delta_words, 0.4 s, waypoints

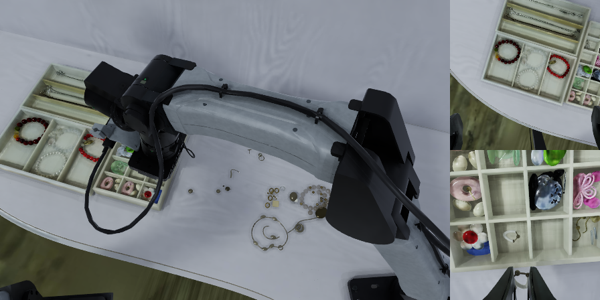R -105 536 237, -15 99 6, 32 -1 95, 12. L -350 308 243, -4 90 44, 100 0 8, 98. Camera 608, 3 90 44, 100 -3 0

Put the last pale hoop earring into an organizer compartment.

R left 16 down 6 near 6 tipnear 1 ccw 3 tipleft 1 close 3 L right 0
